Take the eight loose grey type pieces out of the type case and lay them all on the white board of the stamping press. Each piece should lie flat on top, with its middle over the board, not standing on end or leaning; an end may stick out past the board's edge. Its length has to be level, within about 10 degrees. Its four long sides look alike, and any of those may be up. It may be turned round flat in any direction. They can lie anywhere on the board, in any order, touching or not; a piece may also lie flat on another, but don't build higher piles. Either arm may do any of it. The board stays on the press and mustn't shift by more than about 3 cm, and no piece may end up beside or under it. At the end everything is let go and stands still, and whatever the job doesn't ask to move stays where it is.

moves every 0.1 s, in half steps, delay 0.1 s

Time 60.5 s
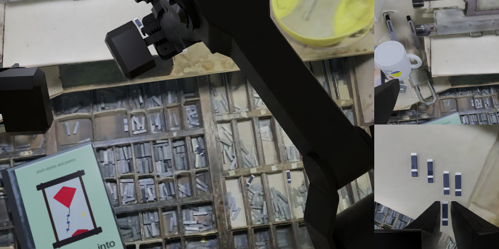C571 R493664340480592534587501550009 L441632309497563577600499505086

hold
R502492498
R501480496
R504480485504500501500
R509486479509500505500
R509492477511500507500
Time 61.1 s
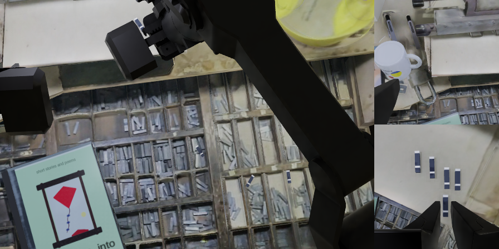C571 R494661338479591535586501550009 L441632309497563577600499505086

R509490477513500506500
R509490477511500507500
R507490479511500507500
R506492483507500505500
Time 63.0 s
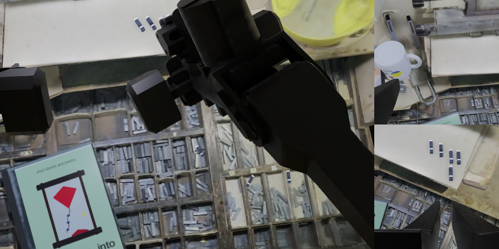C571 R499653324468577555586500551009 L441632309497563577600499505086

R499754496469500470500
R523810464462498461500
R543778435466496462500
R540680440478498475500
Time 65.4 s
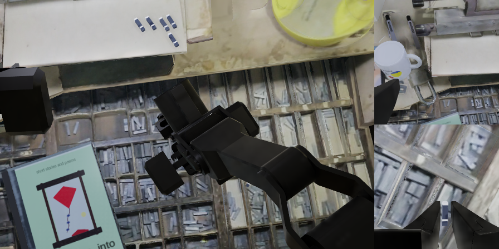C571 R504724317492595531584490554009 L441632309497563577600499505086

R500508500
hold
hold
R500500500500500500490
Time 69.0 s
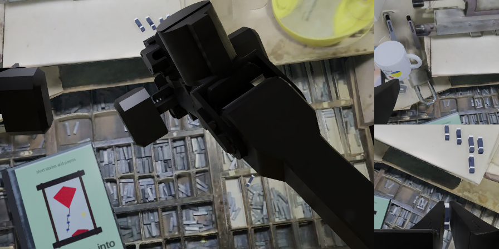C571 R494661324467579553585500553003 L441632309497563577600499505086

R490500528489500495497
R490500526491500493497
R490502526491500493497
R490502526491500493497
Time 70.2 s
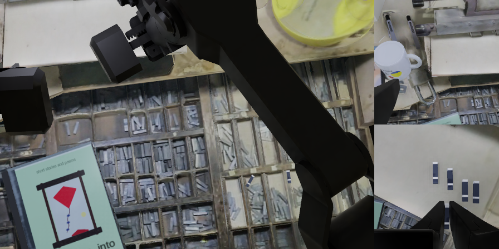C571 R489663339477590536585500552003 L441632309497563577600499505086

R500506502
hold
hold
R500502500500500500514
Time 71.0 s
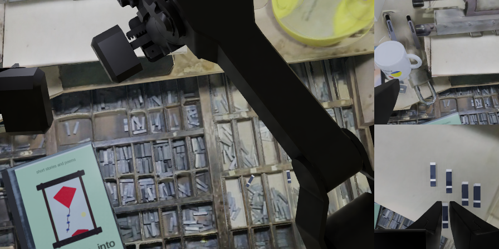C571 R489664340478591536585500552008 L441632309497563577600499505086

hold
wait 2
R500490498
R501480494
R502476488504500501500
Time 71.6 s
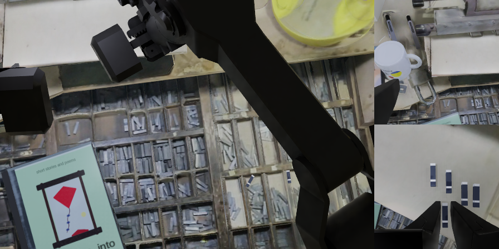C571 R489663339477590536585500552009 L441632309497563577600499505086

R505480481507500503500
R509484477507500505500
R507488481505500503500
R510486482505500503500
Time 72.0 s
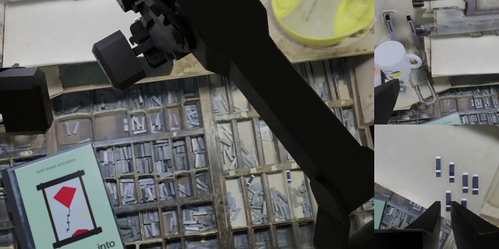C571 R490659336475589539585500553009 L441632309497563577600499505086

R509486479507500503500
R509486477507500505500
R507484477507500505500
R511486478507502503500
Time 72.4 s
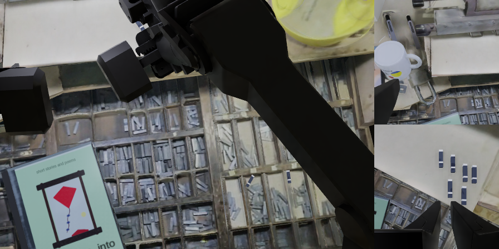C571 R491656331472586543584500554009 L441632309497563577600499505086

R509482477507500503500
R507486481505500503500
R505494491
hold
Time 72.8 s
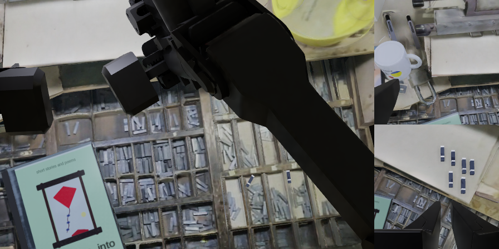C571 R493653328471584546584500553009 L441632309497563577600499505086

hold
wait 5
R500508500498502500500
R508530501494512503500
R514564500486522504500
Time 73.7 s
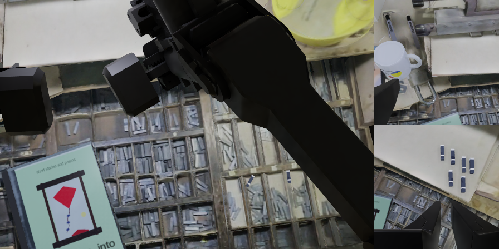C571 R493653328471584546585500553009 L441632309497563577600499505086

R524594499479532507500
R533616493475540508500
R544632484471548508500
R553642472469554508500
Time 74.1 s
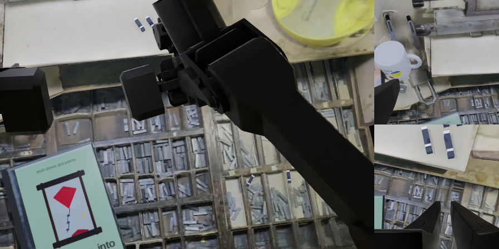C571 R499673326478589540595511529009 L441632309497563577600499505086

R561644461471558506500
R565640448472558504500
R568630440474556504500
R567616434476554503500
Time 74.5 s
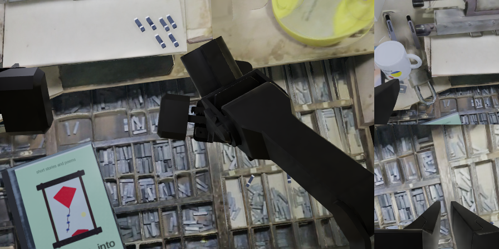C571 R509697318488595530599515492009 L441632309497563577600499505086

R563598432480550501500
R554576438484542498500
R540554452488532500500
R524530470494518499500
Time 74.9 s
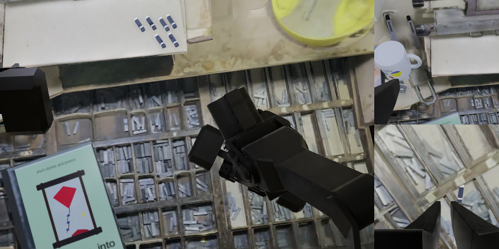C571 R522717303497598518588511454009 L441632309497563577600499505086

R510512488498508500500
hold
hold
hold
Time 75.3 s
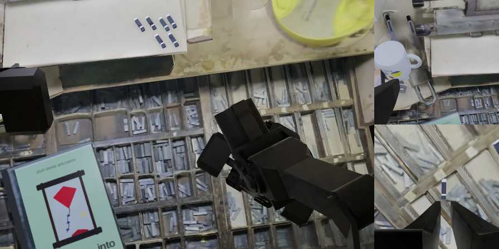C571 R525720300499599517585510449009 L441632309497563577600499505086

hold
R501510506
R503520510500498500500
R503522510
R501516506
R499516504
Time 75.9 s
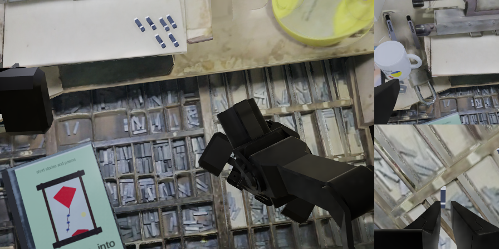C571 R525723302499599517586510449009 L441632309497563577600499505086

R498516502
R498512502
R500510502
R500512502
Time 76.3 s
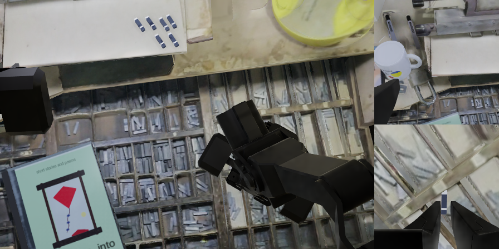C571 R525726302499599517586510450009 L441632309497563577600499505086

R498510502
R498506500
hold
hold
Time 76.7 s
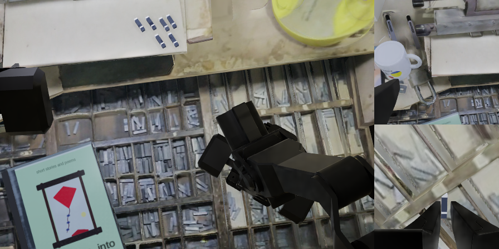C571 R525727302499599517586510449009 L441632309497563577600499505086

R500502500500500500491
R500502500500500500491
hold
hold
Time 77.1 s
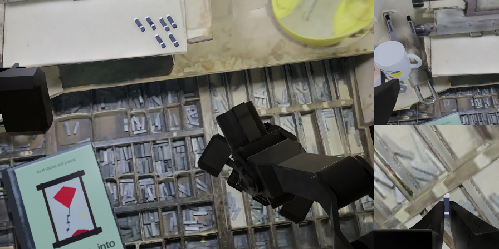C571 R525727302499599517586510450003 L441632309497563577600499505086

hold
R502492498
R502484498
R502476498
R500470498
R500472500
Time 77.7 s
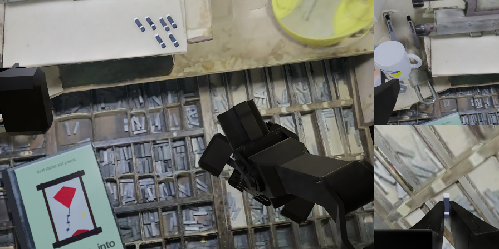C571 R525724302499599517586510450003 L441632309497563577600499505086

R500486498
R500494500
hold
hold
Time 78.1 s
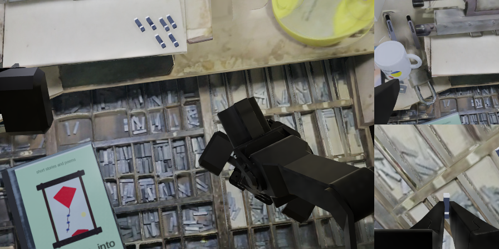C571 R525722302499599517586510450003 L441632309497563577600499505086

hold
R495496505502496500497
R482482519506488501497
R469462535512476502497
R452440549518462501497
R441422555522454501497
R432406560528448500497
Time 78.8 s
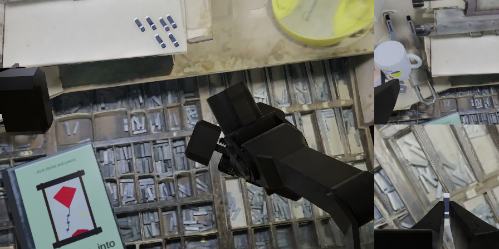C571 R520715308495597523592514464003 L441632309497563577600499505086

R427390557532444499497
R424380551536440497497
R427372543538442495497
R432372532539444492497
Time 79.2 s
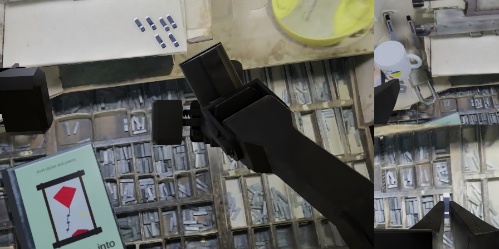C571 R504693321480589540598517511003 L441632309497563577600499505086

R441372525539450492497
R450384515535456493497
R459400508529464494497
R470426502521474495497
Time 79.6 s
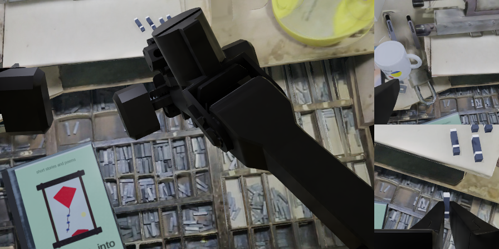C571 R493672326468580551589507544003 L441632309497563577600499505086

R484456500514486496497
R494480499506494499497
R500494500
hold
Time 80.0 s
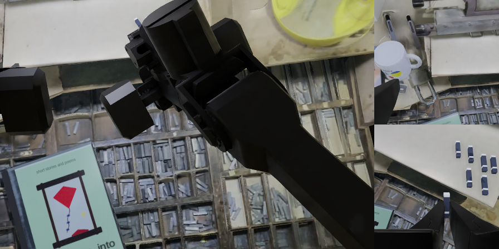C571 R489662327463575555583500556003 L441632309497563577600499505086

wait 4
R495500511493500495497
R491502521484500490497
R490504528480500487497
R493504521484500490497
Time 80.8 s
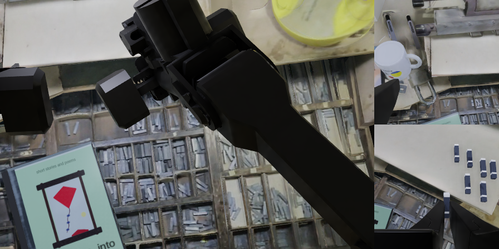C571 R488662329466580550583501555003 L441632309497563577600499505086

R493502521484500490497
R491500523484500488497
R490502526482500486497
R493504519484500490497
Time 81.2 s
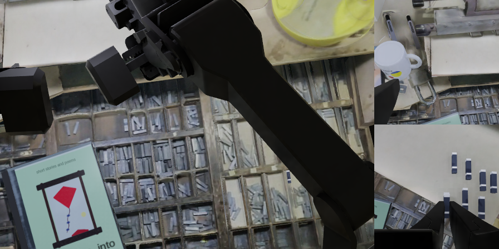C571 R486662334473588540583501555003 L441632309497563577600499505086

R496508515493500495497
R498514514
R499514510
R499508504
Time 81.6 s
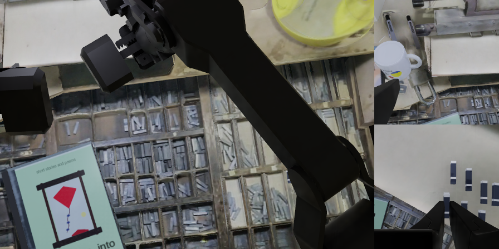C571 R485664337476590536583500555003 L441632309497563577600499505086

hold
hold
R500502498500500500514
R500502498500500500507
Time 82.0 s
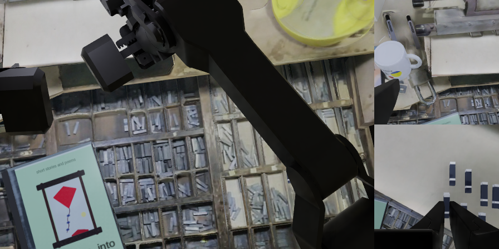C571 R485665337476590536583500555003 L441632309497563577600499505086

R502502500500500500505
R500498500500500500494
hold
hold
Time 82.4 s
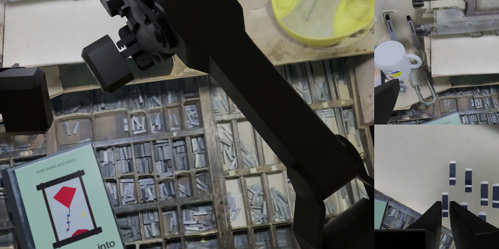C571 R485665337476590536583500555007 L441632309497563577600499505086

hold
hold
R502492498
R501480496
R504478487502500502500
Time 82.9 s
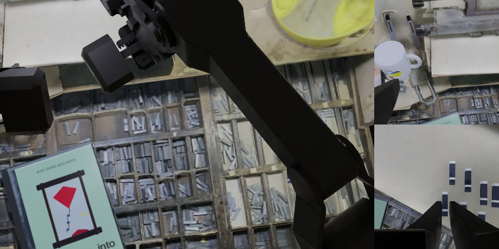C571 R485664337476590536583500555007 L441632309497563577600499505086

R507480481505500503500
R507482477507500505500
R505484481505500503500
R505486481505500503500
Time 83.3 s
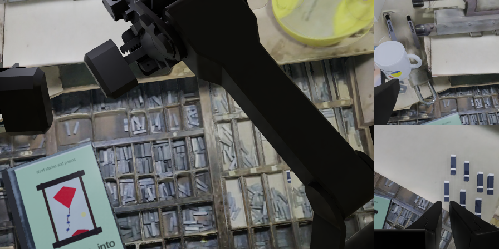C571 R487660334474589538583500556007 L441632309497563577600499505086

R507484479507500505500
R509484477507500505500
R509482479507500505500
R509482477507500505500
